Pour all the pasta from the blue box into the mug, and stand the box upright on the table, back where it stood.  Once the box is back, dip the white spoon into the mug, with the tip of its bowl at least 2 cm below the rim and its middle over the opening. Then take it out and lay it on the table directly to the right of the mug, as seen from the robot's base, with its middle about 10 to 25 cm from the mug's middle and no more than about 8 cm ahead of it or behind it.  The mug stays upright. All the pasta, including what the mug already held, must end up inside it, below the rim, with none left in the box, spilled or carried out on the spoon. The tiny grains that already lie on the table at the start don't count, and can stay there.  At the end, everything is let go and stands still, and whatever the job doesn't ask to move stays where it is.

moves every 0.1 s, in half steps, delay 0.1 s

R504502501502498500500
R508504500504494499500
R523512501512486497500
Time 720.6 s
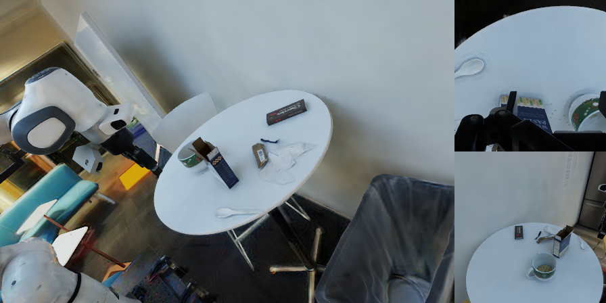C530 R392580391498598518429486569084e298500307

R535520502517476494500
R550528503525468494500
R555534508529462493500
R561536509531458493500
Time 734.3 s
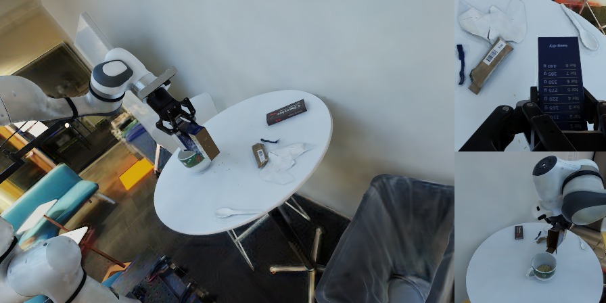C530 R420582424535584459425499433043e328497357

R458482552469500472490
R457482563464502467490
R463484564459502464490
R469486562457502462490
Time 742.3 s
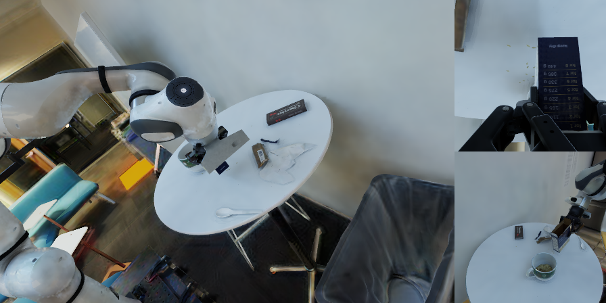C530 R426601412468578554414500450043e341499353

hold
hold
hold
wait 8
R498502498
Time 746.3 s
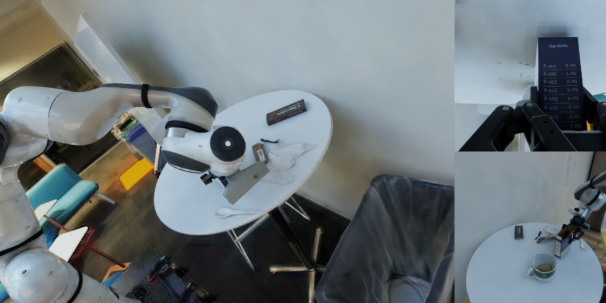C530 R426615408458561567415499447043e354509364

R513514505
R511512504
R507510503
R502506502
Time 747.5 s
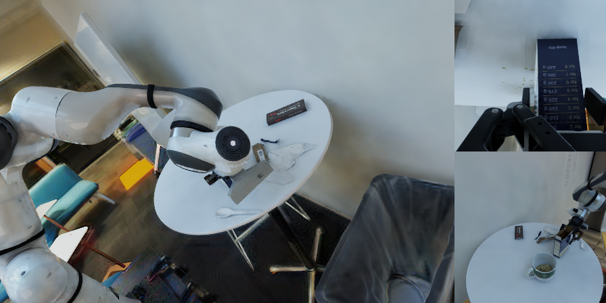C530 R428617409458562566415500447063e356510365

R508492488
R520482469
R530476450
R532474433495494495500
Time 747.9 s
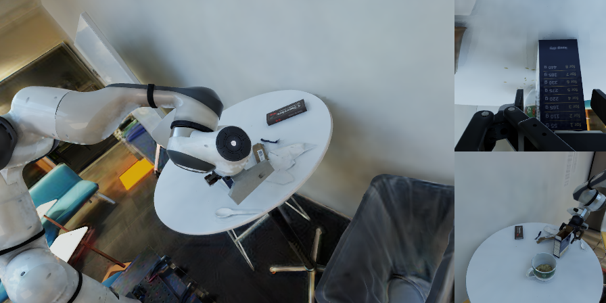C530 R430615407459562567415501447071e357510365

R532474421489488488500
R522480425481480480500e493486477
R514484435476474475500e481478478
R508488445473470469500
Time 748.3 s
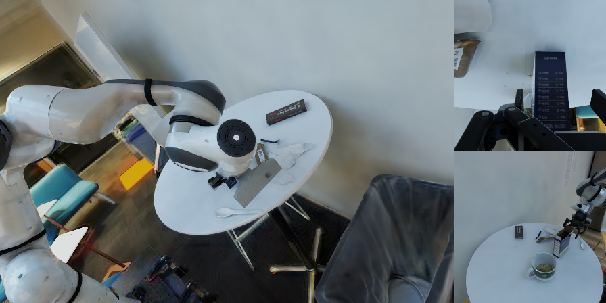C530 R434614397459567562418503443071e358510363

R507488449472470465500
R503488450471470461500
R501486451471468461500
R499488449473470461464
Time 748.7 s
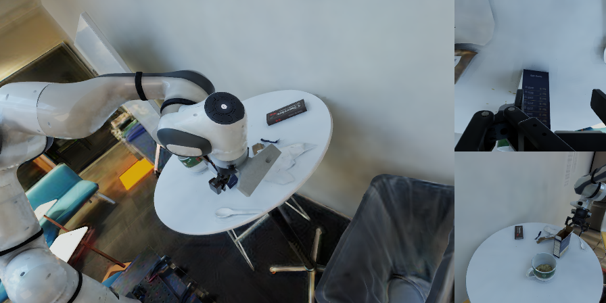C530 R437613389463583541431505428071e353507361

R495490448475470461464e436450432
R492492446477470462466e435448420
R489490449479470462476
R488488454479468462486
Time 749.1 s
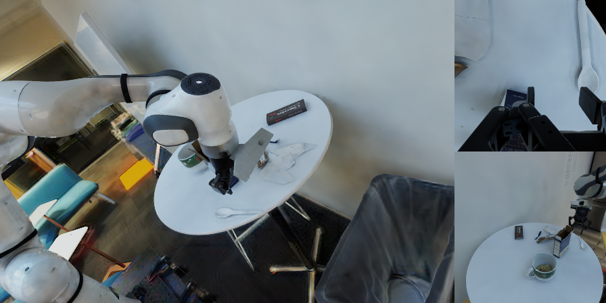C530 R440613380475594521445504417040e347502356

R485488460481468461500
R484496465482472465500
R483502469484474467500
R483516477490482474500
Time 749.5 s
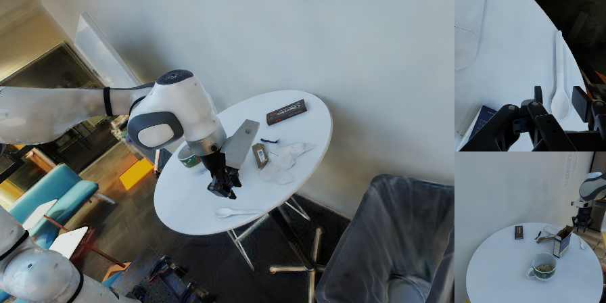C530 R441612372490599503461499408035e341498348

R481522490496488480500
R483524496501494485500
R485524499501496487500
R488516503502498491500
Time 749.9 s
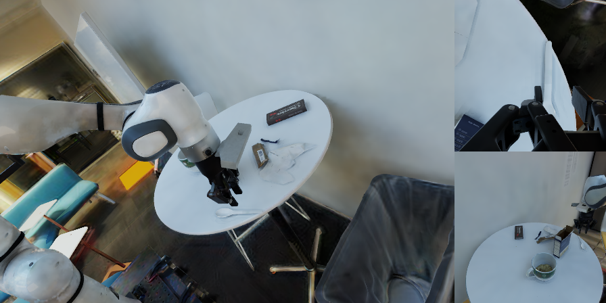C530 R440616369497600499467498406035e339497344

R487514507503500493500
R490514508503500493500
R492516508503500495500
R491518506
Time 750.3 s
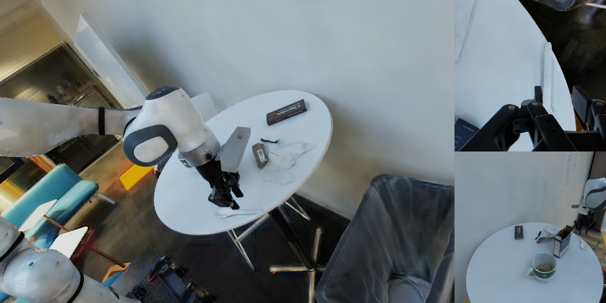C530 R440618369498600499468498405035e339497343

R493514506
R495510507503500495500
R496508509503500495500
R496506509503500495500
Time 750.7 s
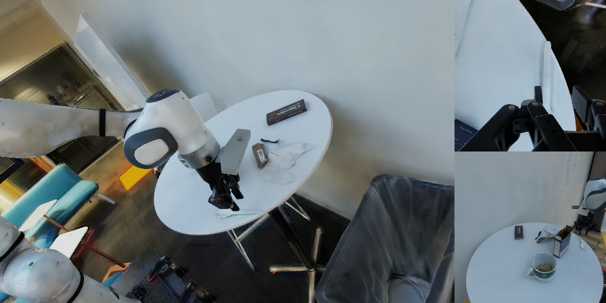C530 R439619369498600499468498405035e339497344

R496506509
R495506507
R495506505
R495502503
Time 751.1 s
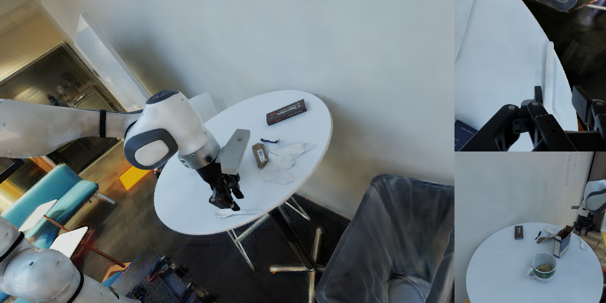C530 R439620370499600499468499405035e339497344

R496498501
R496496501
R497494503
R498494502
